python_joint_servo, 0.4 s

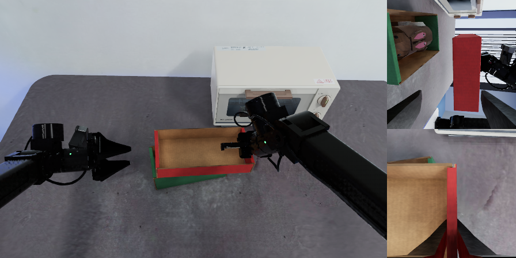R joints 23 95 83 -47 5 17, 392 -151 158, 46 14 -88, 10 -99 -10, 8. L joints 3 99 58 -11 77 -37, 364 155 167, 20 -96 -20, 2 -20 98, 63. Camera 3 -5 739, 62 -1 -79, -1 -100 1
right.servo_j([0.409, 1.665, 1.448, -0.824, 0.084, 0.302])
right.gripper.move(0.008)
left.servo_j([0.054, 1.722, 1.018, -0.197, 1.343, -0.640])
left.gripper.move(0.063)

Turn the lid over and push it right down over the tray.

right.servo_j([0.427, 1.731, 1.523, -0.801, 0.057, 0.267])
right.gripper.move(0.000)
left.servo_j([0.072, 1.700, 1.010, -0.118, 1.404, -0.722])
left.gripper.move(0.062)
